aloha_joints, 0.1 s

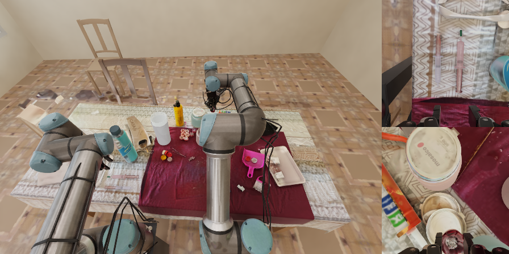R joints 89 -47 56 -93 -96 -45, 750 -156 136, -10 -11 -99, -70 71 0, 29. L joints 101 -114 122 -95 -102 101, 284 385 231, 0 -21 -98, 100 0 0, 38. Camera -78 -31 929, 64 3 -77, 1 -100 -3
[1.758, -1.989, 2.122, -1.662, -1.774, 1.764, 0.44, 1.559, -0.826, 0.981, -1.630, -1.677, -0.786, 0.33]

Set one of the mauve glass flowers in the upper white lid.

[1.758, -1.989, 2.122, -1.662, -1.774, 1.764, 0.43, 1.550, -0.829, 1.082, -1.728, -1.678, -0.795, 0.00]
